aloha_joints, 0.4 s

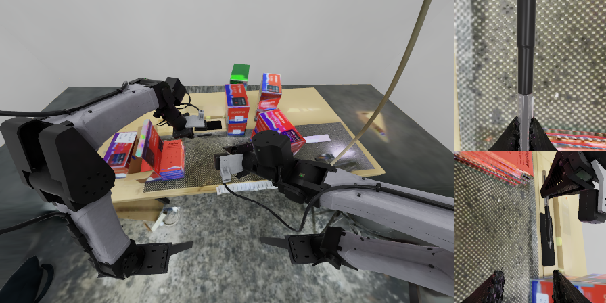R joints 48 79 47 3 0 -61, 288 2 176, 60 64 -48, 63 -2 77, 35. L joints -17 120 107 -64 11 68, 429 150 106, 15 -24 -96, -99 -8 -13, 8. Camera 55 15 546, 54 -4 -84, -5 -100 2
[-0.289, 2.100, 1.876, -1.125, 0.185, 1.186, 0.08, 0.833, 1.380, 0.829, 0.057, 0.004, -1.073, 0.38]

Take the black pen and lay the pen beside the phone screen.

[-0.182, 2.166, 1.916, -0.959, 0.132, 1.236, 0.00, 0.841, 1.400, 0.829, 0.030, 0.032, -1.073, 0.38]
